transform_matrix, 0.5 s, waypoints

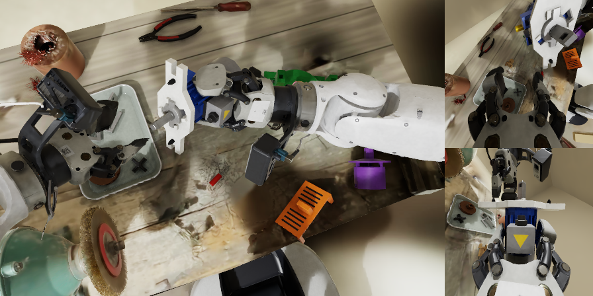R 513 73 262, 33 94 7, 43 -22 88, 65. L 511 188 231, 36 -77 -53, -90 -44 3, 56. Camera 344 107 703, 19 -11 -98, -31 -95 4
right matrix: -0.841 0.432 0.326 0.513 0.253 -0.218 0.942 0.073 0.478 0.875 0.074 0.262; gripper: 0.065
left matrix: 0.257 -0.897 0.360 0.511 -0.464 -0.441 -0.768 0.188 0.848 0.030 -0.530 0.231; gripper: 0.056

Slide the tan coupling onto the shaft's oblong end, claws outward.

right matrix: -0.910 0.343 0.232 0.507 0.190 -0.152 0.970 0.058 0.368 0.927 0.073 0.260; gripper: 0.024
left matrix: 0.116 -0.943 0.313 0.542 -0.638 -0.313 -0.704 0.190 0.762 -0.118 -0.637 0.166; gripper: 0.054
